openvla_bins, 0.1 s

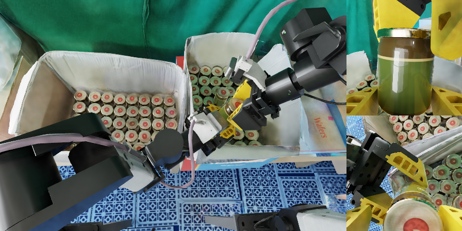R 144 -16 436, -59 35 73, 35 -70 63, 64. L 129 9 482, 83 -50 24, 56 77 -31, 48. Camera 888, 3 -46 -89

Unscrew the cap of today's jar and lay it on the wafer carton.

129 127 126 121 140 128 174 128 129 129 127 128 129 10
